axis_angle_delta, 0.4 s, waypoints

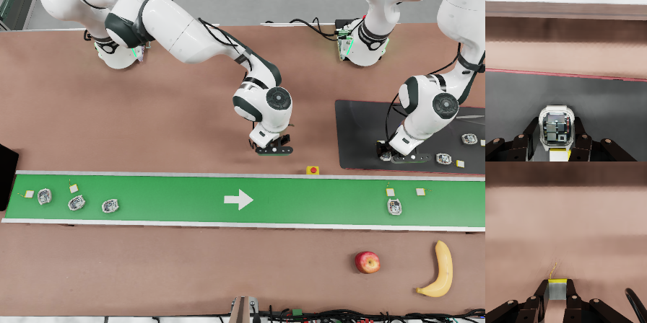R 431 113 16, 0 0 -100, 1 -100 0, 24. L 463 551 18, 0 1 -100, 1 -100 -1, 42. Camera 859 22 1055, -33 -1 -94, 0 100 -2

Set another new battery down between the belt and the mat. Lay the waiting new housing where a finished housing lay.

right position: 0.0 0.1 -0.2; rotation: 0.84 -0.23 -0.49 0.2; gripper: 0.0
left position: 0.6 -0.2 -0.1; rotation: -0.94 -0.17 -0.30 0.3; gripper: 0.1
